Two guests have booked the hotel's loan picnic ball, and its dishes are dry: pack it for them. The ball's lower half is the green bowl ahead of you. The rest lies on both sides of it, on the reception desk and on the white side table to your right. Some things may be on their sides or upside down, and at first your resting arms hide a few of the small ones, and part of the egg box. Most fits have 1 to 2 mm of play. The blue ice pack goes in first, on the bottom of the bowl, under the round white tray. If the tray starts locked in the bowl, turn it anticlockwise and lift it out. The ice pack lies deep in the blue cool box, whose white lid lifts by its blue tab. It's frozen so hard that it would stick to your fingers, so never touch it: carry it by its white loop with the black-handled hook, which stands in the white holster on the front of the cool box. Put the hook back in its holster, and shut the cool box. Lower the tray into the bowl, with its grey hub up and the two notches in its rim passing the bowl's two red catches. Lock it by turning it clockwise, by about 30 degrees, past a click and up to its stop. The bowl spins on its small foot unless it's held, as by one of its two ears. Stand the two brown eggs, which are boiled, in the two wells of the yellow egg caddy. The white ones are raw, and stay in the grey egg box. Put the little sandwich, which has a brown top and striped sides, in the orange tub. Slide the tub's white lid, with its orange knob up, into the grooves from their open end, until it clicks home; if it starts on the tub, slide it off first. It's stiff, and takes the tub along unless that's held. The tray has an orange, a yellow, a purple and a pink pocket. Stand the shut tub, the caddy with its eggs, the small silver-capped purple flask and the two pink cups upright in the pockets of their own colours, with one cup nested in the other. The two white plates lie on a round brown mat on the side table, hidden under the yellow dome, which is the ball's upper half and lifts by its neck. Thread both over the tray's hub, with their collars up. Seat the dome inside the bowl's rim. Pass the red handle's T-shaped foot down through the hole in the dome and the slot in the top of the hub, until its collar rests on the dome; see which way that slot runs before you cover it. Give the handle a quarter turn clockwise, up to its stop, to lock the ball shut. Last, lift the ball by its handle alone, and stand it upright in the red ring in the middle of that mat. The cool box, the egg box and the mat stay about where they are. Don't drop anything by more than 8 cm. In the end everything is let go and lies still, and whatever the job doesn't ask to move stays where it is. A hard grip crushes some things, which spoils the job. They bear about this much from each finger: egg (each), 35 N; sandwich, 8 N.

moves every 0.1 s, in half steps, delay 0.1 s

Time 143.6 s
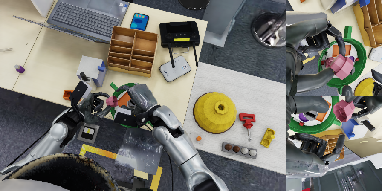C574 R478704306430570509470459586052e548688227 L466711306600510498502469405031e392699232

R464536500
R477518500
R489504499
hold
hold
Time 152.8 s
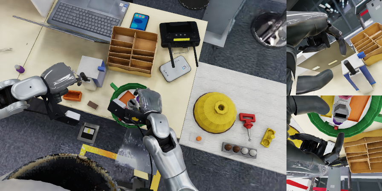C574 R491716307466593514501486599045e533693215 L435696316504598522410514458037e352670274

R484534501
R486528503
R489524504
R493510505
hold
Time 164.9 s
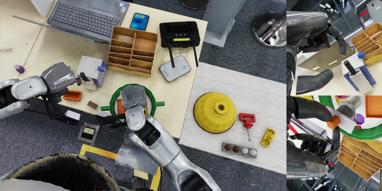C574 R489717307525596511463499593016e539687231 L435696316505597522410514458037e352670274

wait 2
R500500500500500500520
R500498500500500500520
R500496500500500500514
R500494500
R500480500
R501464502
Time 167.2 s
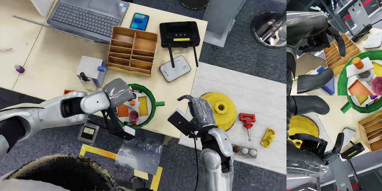C574 R531698296440577524509477597045e552694197 L481706305500598519407507463032e394685281

R508504497 L512498498e514506491
Le506506492
L502502495
L501502496
hold
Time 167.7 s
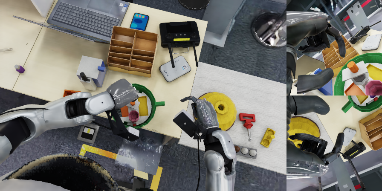C574 R533698296438575525512477597045e552694196 L484706305500598519407507464032e398685280

hold
hold
L514512504
L527526510
L527530512
L523530511
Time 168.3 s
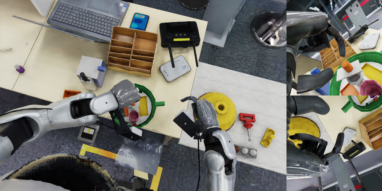C574 R533698296438574525512477597045e552694196 L487711306500598519407506464032e400685280

L514530510
L505528509
L499516504
L500504500
hold
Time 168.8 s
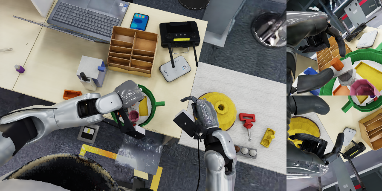C574 R533698296438574525512477597045e552694196 L489716307500598519407507464032e402685280

hold
hold
L500500500500502500471
L500500500500502500471
L499500503500500500488
L499500503500500500488
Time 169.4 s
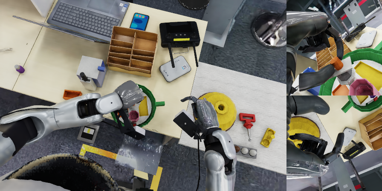C574 R533698296438574525512477597045e552694196 L489716307500598519407507465016e402685280

L499500503500500500488
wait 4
L500486500
L498472501
L489470504499498496490
L479480507498496494490
L451494513495492491490
L431502513490490489490
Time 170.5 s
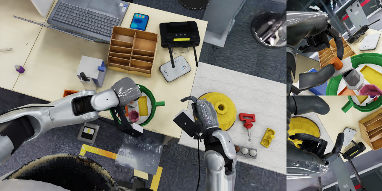C574 R533698296438574525512477597045e552694196 L486710308503598517408509463016e398685280

L399508520486486484490
L381510524483484481490
L369516524483482481490
L366518523483482481490
L367522520483484482490
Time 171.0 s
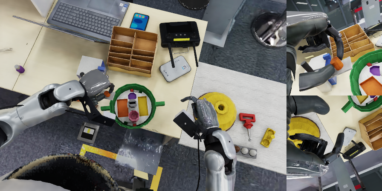C574 R533698296438574525512477597045e552694196 L461709315522597506416521449016e375685274

L368522522484484484490
L372532521489490493490
L372542521494494502490
L378552521502500512490
L383560522508506518490
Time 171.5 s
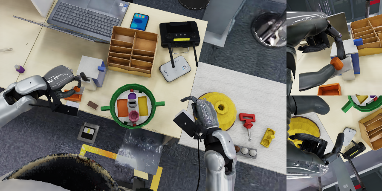C574 R533698296438574525512477597045e552694196 L431715322531595500423525441016e354678265

L387564522510508522490
L387564522510510524490
L391562521512510523490
L391562523514510523490
L396560523514510521490
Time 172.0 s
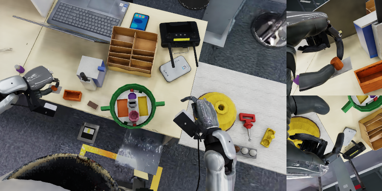C574 R533698296438574525512477597045e552694196 L400732328512599511414516452016e348673264

L398558525512510521490
L422554520510508516490
L444548515508506510490
L477542508504502505490e527512522
L499536504e529512522
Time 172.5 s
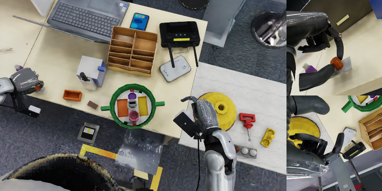C574 R533698296438574525512477597046e552694196 L381746332500598518409507459016e351674267

L505516509
L508506504
L506502500
L506502498
L505502496
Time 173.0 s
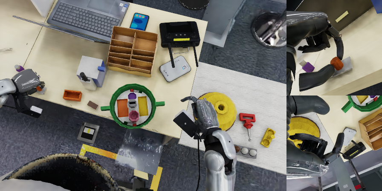C574 R533698296438574525512477597046e552694196 L381747333500598519409508458016e354676270

L505502496
L503502497
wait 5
R484498503501498502500 L500498500500502500520
R467498507500498506500 L500498500500502500520
R436498516501498510500 L500496500500500500515
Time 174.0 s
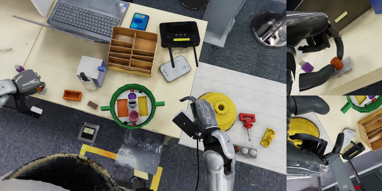C574 R530698296436573524512478597046e549694197 L381747332500598518409508459026e353675269

R412496522503498514500 L501494502
R396494523502496518500 L497476497
R394492524503496520500 L494460494
R396492523502496518500 L492456490497496499500
R400492522504496518500e463498528 L498460488495490498500
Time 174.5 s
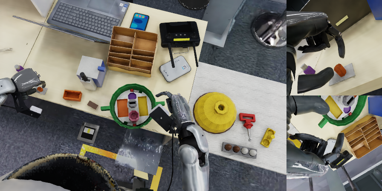C574 R506698301426563523512478597046e538695202 L383741331502598517410509458028e349672267

R424492518503496514500e483498525 L514474485488478489527e471474489
R449496511501496508500 L526488483483468482527e482486489
R475496508 L535494484480462479514
R491496503 L542498479477456476500
Re523500507 L547502475474456475500
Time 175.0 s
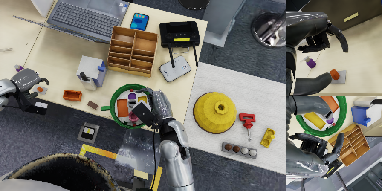C574 R494697304421557523512478597046e533695205 L390737328514599505430514430052e345670263

Re530502507 L550504474474456473500
L553502475474456473500
L552504474474456473500
L552502474476456472500
L552502474476456472500
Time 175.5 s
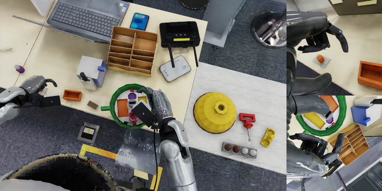C574 R494697304421557523512478597046e536695206 L401737324536593494464508407052e347675258

Re523500505 L543502479482466479500
Re523500507 L533502484487476486500
L514500493493488492500
L506500498
hold
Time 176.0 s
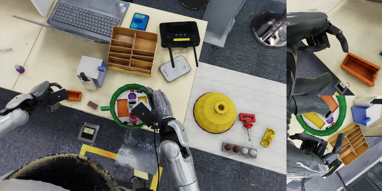C574 R494697304421557523512478597046e538695207 L409737320549587492486499401052e350680254

hold
hold
hold
hold
hold
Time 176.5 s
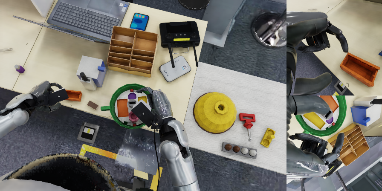C574 R494697304421557523512478597046e539695207 L409737320550587493486500401052e351680254

hold
L507510514
L515522526
L524526526500498500500
L526524521
L524524509
L520524504
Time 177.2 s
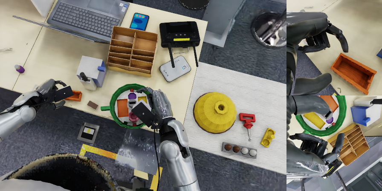C574 R494697304421557523512478597046e539695207 L413744325549587494488500401053e357684256

L513516500
L509504501
L503498501
hold
hold
L502500499500500500460
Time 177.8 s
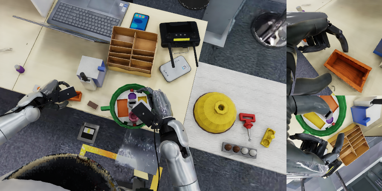C574 R494697304421557523512478597046e539695207 L414746325549587494488500401053e359686257

L502500499500500500460
L501500502500500500465
L501500502500500500465
L500500500500500500465
hold
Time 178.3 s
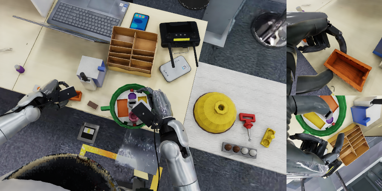C574 R494697304421557523512478597046e539695207 L414746325549587494488500401039e359685257

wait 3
L498494501500506500490
L496486501500510500490
L487486511502526499490
L481492517501542497490
L473496526502546499490
L474492530504546499490
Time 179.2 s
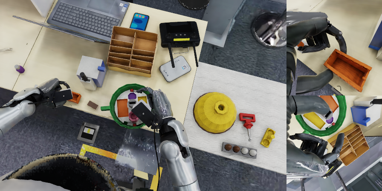C574 R494697304421557523512478597046e539695207 L412745325547585479460499408039e358682262

L481498526502530499490
L486504522503514501490
L499506509
L504500505
hold
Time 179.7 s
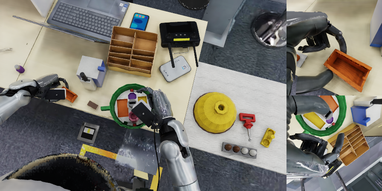C574 R494697304421557523512478597046e539694207 L410746328544586473447500415039e360680269

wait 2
R501498502494492500500 L501498502500500500520
R503496503489482499500 L499498503500500500520
R510490509483468500500 L498496501500500500516
R513490513477456500500 L498496501500500500505
R519484517474454498500 L489484506
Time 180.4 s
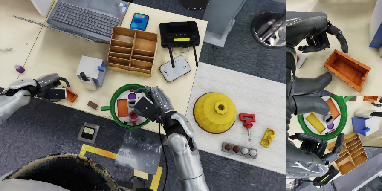C574 R494697304418557495489492599046e545692217 L410745328544586473446500416050e359680269

R519482519474454498500 L482472510
R515482520475452500500 L484466508507498508500
R516482522475452500500 L491466503512498517500
R514480521474452498500 L507474489519500530505
R511478519477452500500 L518480483524500540505
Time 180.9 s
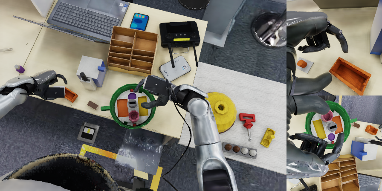C574 R498694306431549446447517583046e553680239 L409738330533592480448501415052e355677268

R506480517483464500500 L529486475526502546500
R505484515487476498500 L531490474528502550500
R500490506494488500500e504454537 L536498475529502547500
R499492504e510478516 L541502477530502545500
R505502502 L536502481523500535500
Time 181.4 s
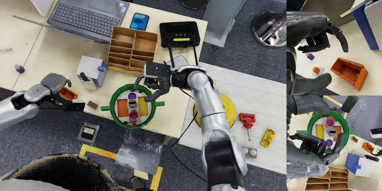C574 R498692308443541429432524569046e554666254 L415737324492600504447499415053e355678267

L531500487516500522500e537538479
L517500494508500510500e524528477
L513510483
L504504492
hold
